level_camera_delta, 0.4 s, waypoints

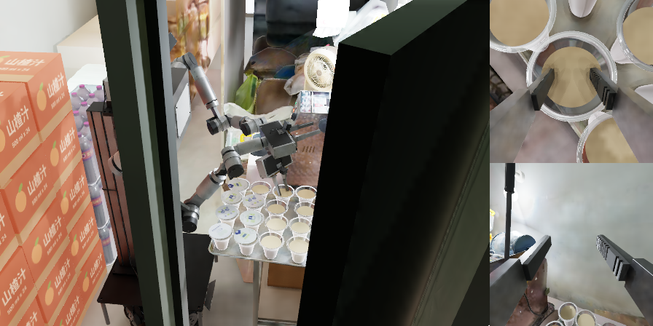R 238 799 1383, 95 -15 27, 28 1 -96, 52. L 162 1193 1535, 29 91 -30, -72 0 -69, 41. Camera 1277, 0 56 83, 100 0 0

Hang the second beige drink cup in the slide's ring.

R499499504500500500501 L500500500500500500507
